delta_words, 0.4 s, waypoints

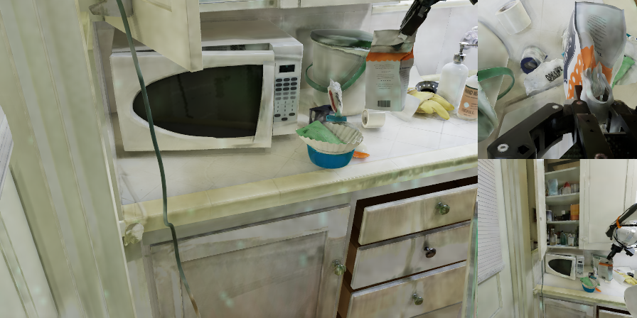R 360 241 948, -36 92 17, -34 5 -94, 16. Camera 520, 0 50 87, 100 0 0

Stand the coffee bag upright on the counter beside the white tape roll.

R right 88 down 76 away 33 tipaway 5 cw 5 close 15
